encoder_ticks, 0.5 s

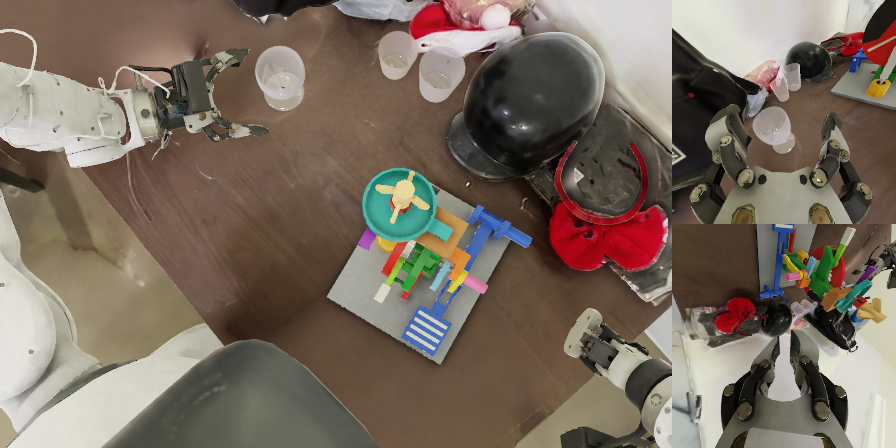R joints 64 -46 -70 -101 -117 13 -45, 436 -186 302, 13 61 -78, -37 76 53, 13. L joints -6 -22 68 -93 15 14 66, 409 351 150, 85 -52 -8, -52 -81 -26, 102. Camera 203 -3 1264, 13 12 -98, 69 -72 0
2779,1524,1249,903,714,2193,1540,13,1985,1801,2825,990,2224,2212,2803,102

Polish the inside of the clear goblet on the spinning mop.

2779,1524,1249,903,714,2193,1540,13,2234,1719,2677,1110,2062,2154,2923,102
